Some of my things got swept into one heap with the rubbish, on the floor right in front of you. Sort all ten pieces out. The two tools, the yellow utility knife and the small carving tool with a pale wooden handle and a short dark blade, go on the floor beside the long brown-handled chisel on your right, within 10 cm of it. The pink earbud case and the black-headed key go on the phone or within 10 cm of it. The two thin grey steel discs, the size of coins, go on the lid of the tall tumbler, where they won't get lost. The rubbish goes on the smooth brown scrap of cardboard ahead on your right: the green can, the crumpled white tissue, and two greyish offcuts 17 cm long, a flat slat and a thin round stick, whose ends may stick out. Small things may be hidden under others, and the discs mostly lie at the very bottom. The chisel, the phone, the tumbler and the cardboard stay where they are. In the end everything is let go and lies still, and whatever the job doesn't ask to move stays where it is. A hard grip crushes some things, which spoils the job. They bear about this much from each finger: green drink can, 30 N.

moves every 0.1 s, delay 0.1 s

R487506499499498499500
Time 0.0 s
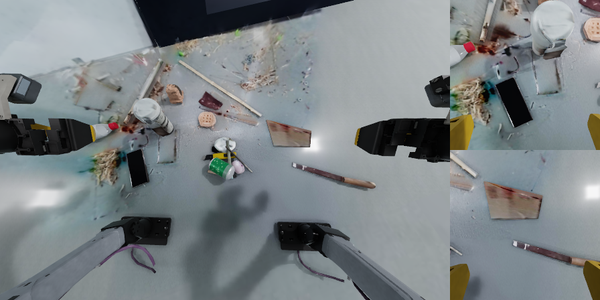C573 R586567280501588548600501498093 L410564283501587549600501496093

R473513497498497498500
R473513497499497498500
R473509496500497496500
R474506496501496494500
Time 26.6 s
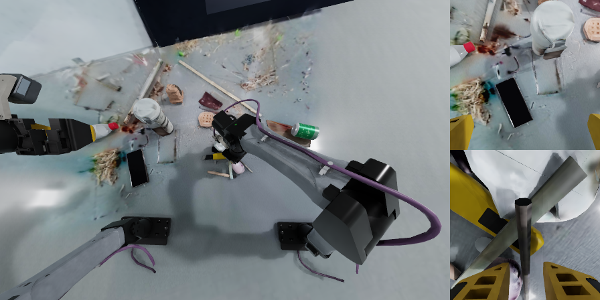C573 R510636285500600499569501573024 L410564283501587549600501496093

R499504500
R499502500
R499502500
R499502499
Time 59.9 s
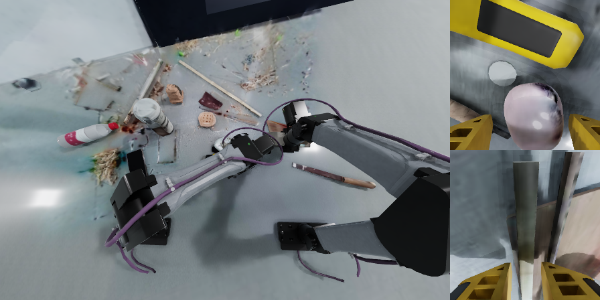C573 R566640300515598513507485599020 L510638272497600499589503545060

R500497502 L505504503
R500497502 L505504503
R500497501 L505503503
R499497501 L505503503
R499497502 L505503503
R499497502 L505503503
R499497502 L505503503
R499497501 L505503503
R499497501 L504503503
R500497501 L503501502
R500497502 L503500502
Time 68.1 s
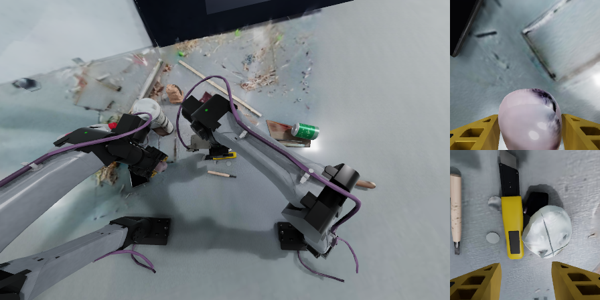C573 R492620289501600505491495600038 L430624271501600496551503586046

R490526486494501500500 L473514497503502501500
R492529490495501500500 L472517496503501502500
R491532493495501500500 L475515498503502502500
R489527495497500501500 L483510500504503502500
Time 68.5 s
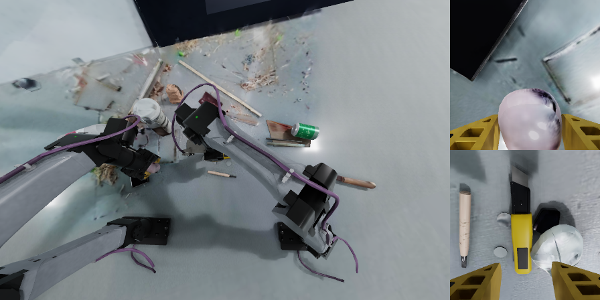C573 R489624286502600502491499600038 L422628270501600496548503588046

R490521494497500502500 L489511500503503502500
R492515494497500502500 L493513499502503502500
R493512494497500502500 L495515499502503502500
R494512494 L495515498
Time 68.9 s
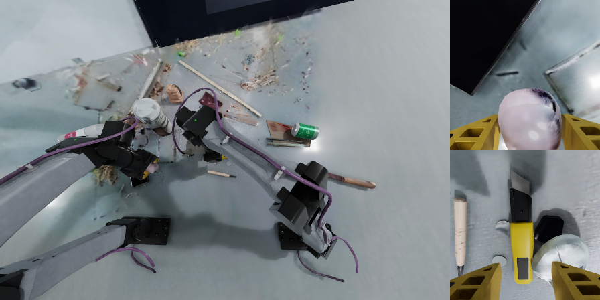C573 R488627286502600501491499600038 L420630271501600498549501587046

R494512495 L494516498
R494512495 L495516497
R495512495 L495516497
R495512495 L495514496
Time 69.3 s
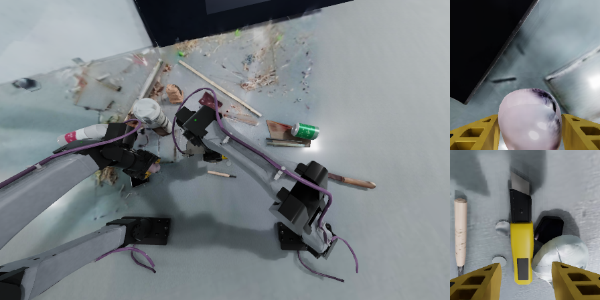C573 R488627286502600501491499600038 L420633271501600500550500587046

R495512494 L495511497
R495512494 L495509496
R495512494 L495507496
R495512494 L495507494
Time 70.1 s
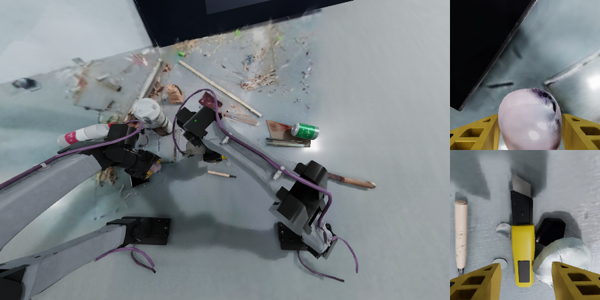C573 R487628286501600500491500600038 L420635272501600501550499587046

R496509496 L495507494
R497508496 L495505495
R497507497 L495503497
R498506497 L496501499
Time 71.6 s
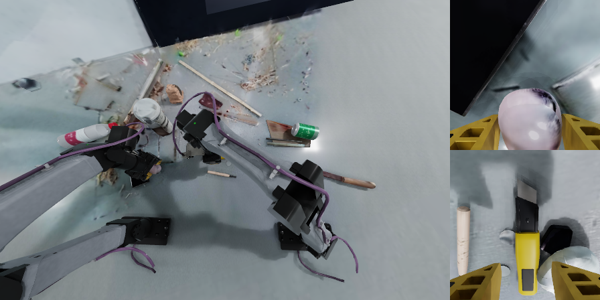C573 R486630285501600499491502600038 L419636270500600499551500586046

hold
hold
hold
hold
R492507501501500500495 L500500500500500500514
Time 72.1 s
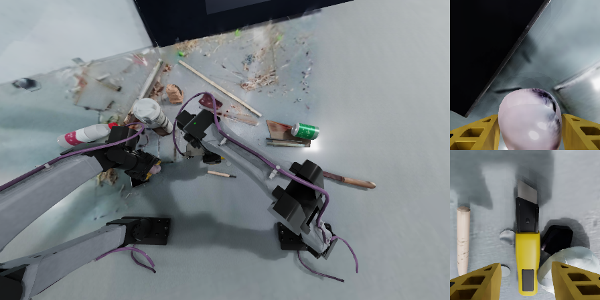C573 R487631285501600498491502600038 L419636270500600499551501586046

R486513501501500500495 L500500500500500500514
R483515501501500500495 L500500500500500500509
R484515503
R488509505
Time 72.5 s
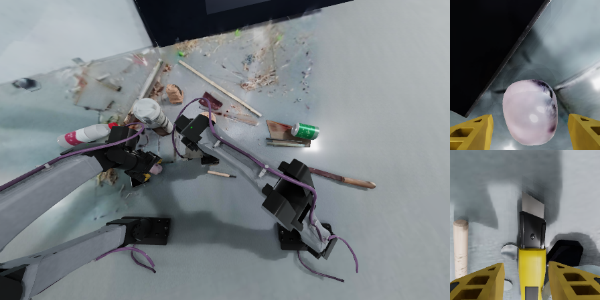C573 R484636283503600497491504600032 L419636270499600499551501586059

R491505507503501503500
R492505507503501503500
R494507505
R497510503
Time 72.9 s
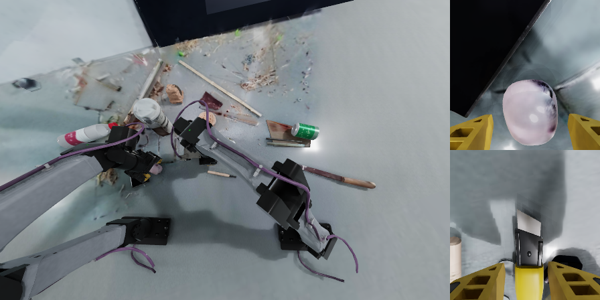C573 R482638284501600499491501600032 L419636270499600499551501586059

R499512501
R500513501
R499510501
R499507501
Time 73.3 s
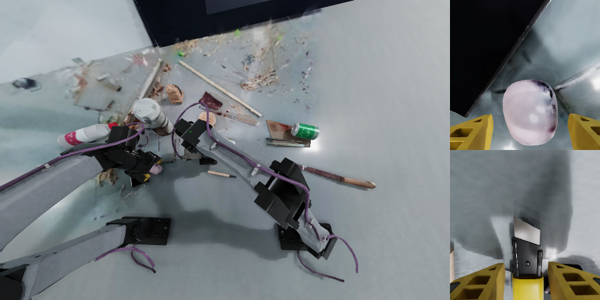C573 R481641284501600499492501600032 L419636270499600499551501586059

R499504502
R500503501
R500502501
R500503500
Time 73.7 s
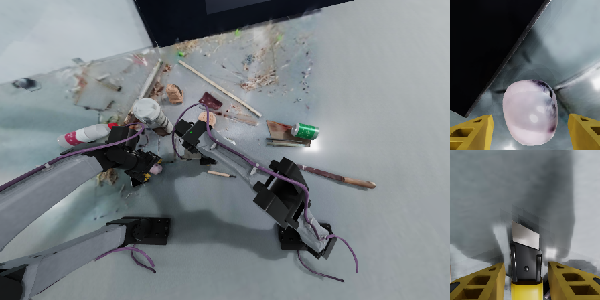C573 R481642285500600499492501600032 L419636270499600499551501586059

R500502501
R500502501
R500502500
R500502500
R500502501
R500502501
R500502500
R500502501
R500502501
R500502501
hold
hold
R500502501
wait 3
R500499501500500499494
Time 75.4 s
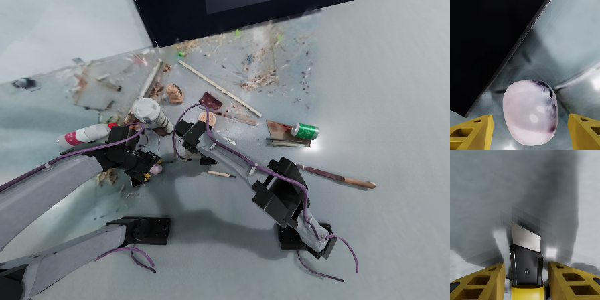C573 R481642285501600499492501600032 L419636270499600499551501586059

R500499501500500499494
R500499501500500500488
R501499500500500499488
R501499500500500499488
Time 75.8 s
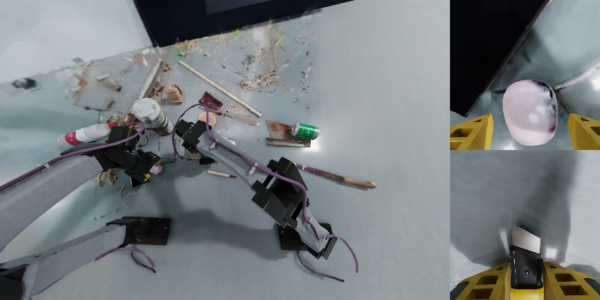C573 R481642285500600499492501600022 L419636270499600499551501586059

R501499500500500499494
R501499500500500499494
R501499500500500499494
R501499500500500499504
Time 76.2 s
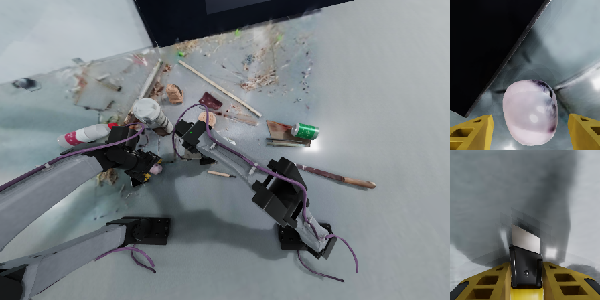C573 R481642285500600499492501600022 L419636270499600499551501586059

hold
hold
hold
R501488494 L500484500
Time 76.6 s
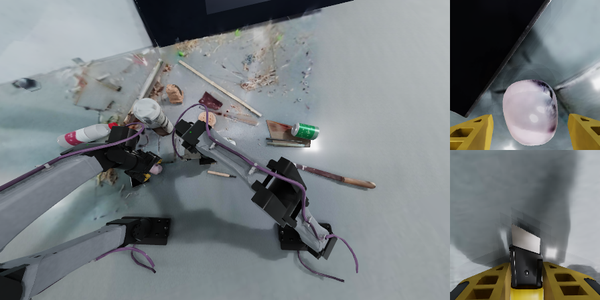C573 R481642285501600499492501600022 L419636270499600499551501586059

R501477489 L500469500
R502456489 L509450501500502500500
R503434493 L517435503501504500500
R516431499502502502500 L528446500500508500495
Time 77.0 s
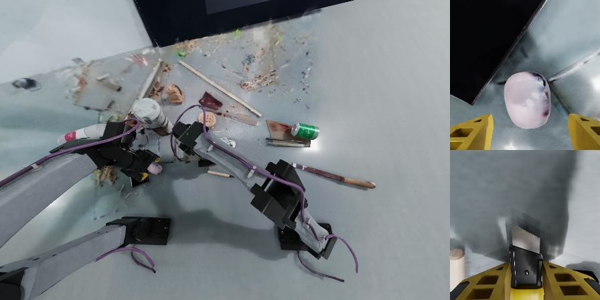C573 R480639282503600497491503600022 L419629272499600500552500586059

R532440499501503501500 L535465493498511500495
R546451495500504499500 L535480488495512500492
R553460499501505500500 L534486491496512501492
R554467503502505502500 L534488497498512500492
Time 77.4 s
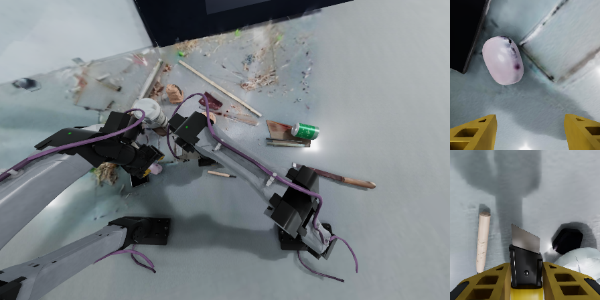C573 R486627280504600497493504600022 L430620272500600501565500576051

R553473505503504503500 L534492499498512500492
R533478508505501506500 L523495499498507501492
R530481509506500507500 L524495500498507500492
R532483509507500507500 L527495501499509500495
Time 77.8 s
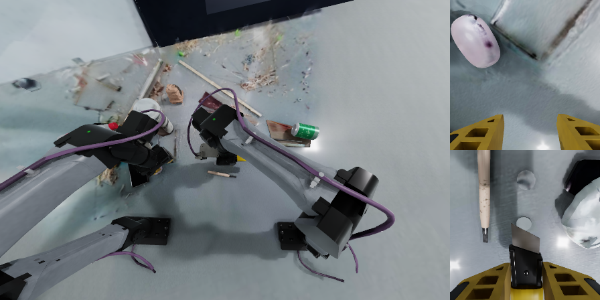C573 R502623279507600493500507600022 L439619272499600500575500566039

R541483507506501506500 L533495503499512500500
R531481509507500506500 L526495502499509500500
R530481510507500507500 L526495503500509500500
R533484508507500506500 L528495503500511500500
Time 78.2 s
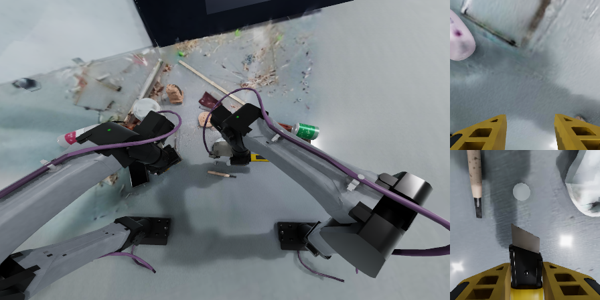C573 R513623280506600493504507600022 L447620273499600499582501558036

R542486505506500505500 L535496503500514500500
R534485507506500505500 L527496503500511500500
R533485507507500505500 L526496503500511500500
R534487506507499505500 L529495504501513499500
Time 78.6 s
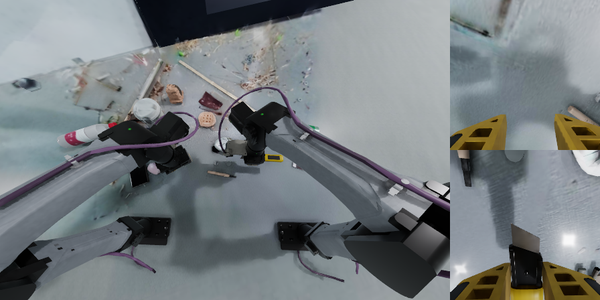C573 R525622280504600493507507600022 L456620273499600499588502547036

R543488504506500504500 L536496505501516499500
R534487505507500504500 L528496503500513500500
R534487506507500504500 L528496504500512500500
R536489504507499504500 L529496503500513500500
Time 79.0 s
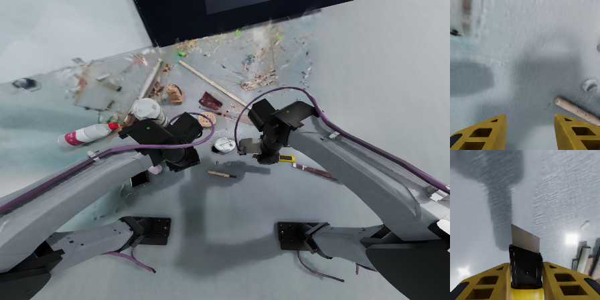C573 R536622280503600493511507599022 L464620274499600499593501536036

R543490503507499503500 L535497503500516500500
R535489503507499503500 L527497500500513500500
R534489504507499503500 L526498500499513500500
R536490504507498502500 L528497500499514500500
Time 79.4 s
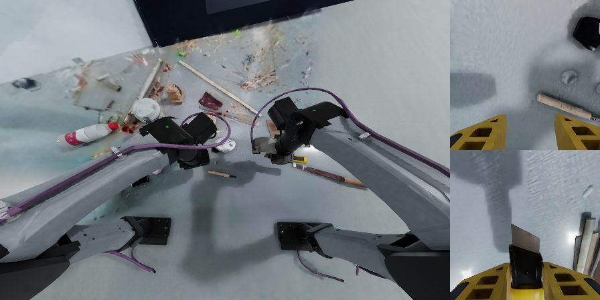C573 R547622281502600493514507599022 L472621275499600500597501524036

R544491502506499502500 L535497501499516500500
R535490502506499502500 L527497498499513501500
R535490501507498502500 L525498497498513501500
R537491501507498501500 L526499497498514502500
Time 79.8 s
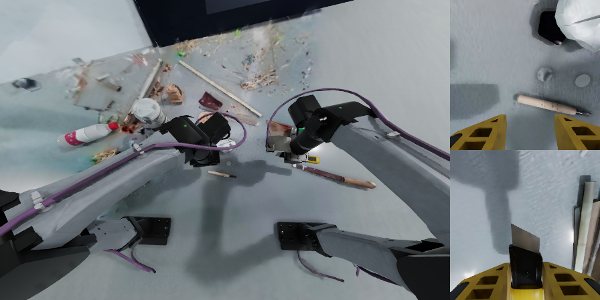C573 R559622281501600493518507598022 L481621277500600501599499511036

R544492499506499501500 L532499499498517502500
R535492501506499501500 L525500496498514502500
R534492500507498500500 L524502495498513502500
R537492500507498500500 L526503496498514502500
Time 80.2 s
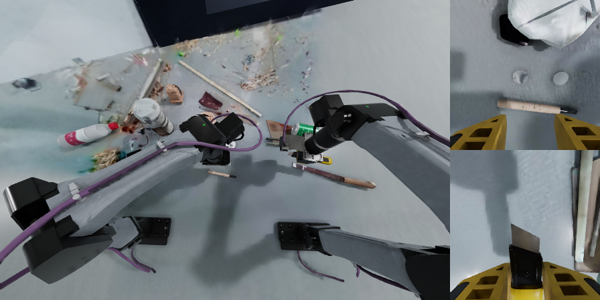C573 R570622281500600493521507597022 L490622278500600501600500497036

R545492499506499500500 L534506498498516501500
R536492500506499500500 L527505496498513501500
R534495500506498499500 L517513494498509502500
R535499501506497499500 L511519494498506502500
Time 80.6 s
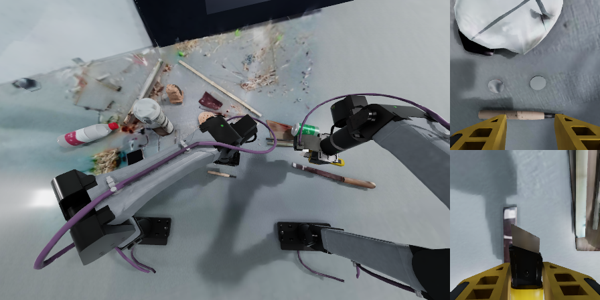C573 R582622281499600493525507597022 L499625279501600501599500485036

R543503501506498499500 L512526496499505501500
R536502501505499499500 L512523497499504501500
R525515501504497499500 L510516497500503500500
R516524501503496499500 L507509497
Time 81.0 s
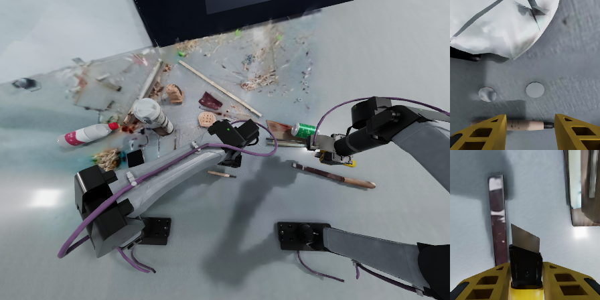C573 R593623281498600496527504596022 L500630278499600500598501482036

R514530500503496499500 L506505497
R515527500503498499500 L505505496
R514517503505498498500 L504504495
R510514504505498498500 L504504495
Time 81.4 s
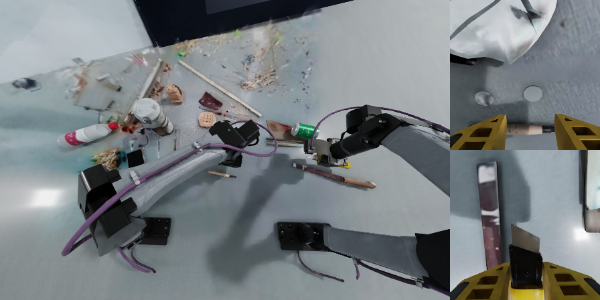C573 R595631280498600495526506597022 L501631279500600500598501482036

R507513503504498498500 L504504495
R506514500503498499500 L504504495
R506513499503498499500 L504504495
R506511499503499499500 L504504495
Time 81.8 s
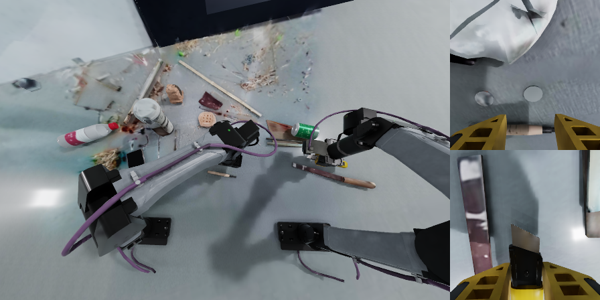C573 R596635281498600496525504597022 L501631278499600500598501482036

R506510499503499499500 L505503496
R505510499503499499500 L505503496
R505509498 L504503496
R505506498 L503503497
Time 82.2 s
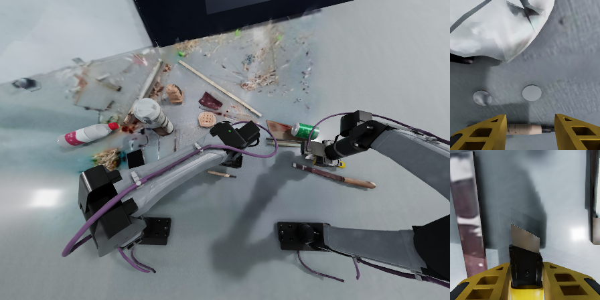C573 R596638281498600497525504597022 L501631278499600500598501482036

R505503499 L503503498
R505502498 L503503498
R505502497 L503503498
R505502497 L503503497
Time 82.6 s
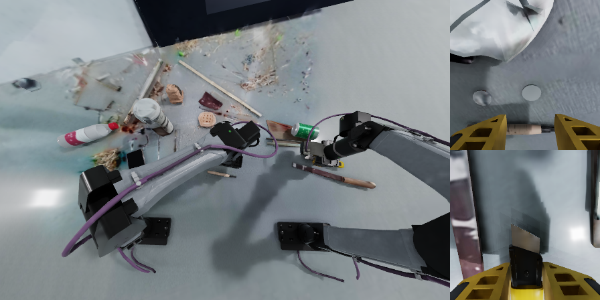C573 R596639282498600497525503597022 L501631278499600500598501481036

R505502497 L503503497
R504502496 L502503498
R504501496 L502503498
R505501497 L502503499
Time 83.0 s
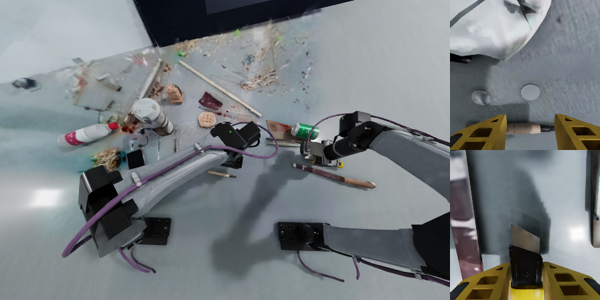C573 R596639282498600497525503597022 L501631278499600500598501481036

R505501497 L501503499
R505501497 L502503499
R504501496 L502503499
R505501497 L502503499
R505501496 L501503499
R504501497 L502503499
R504501497 L502503499
R504501497 L502502499
R504501497 L502502499
R505501497 L502502499
R504500497 L502502499
R503498499 L502502499
R502498500 L502501499
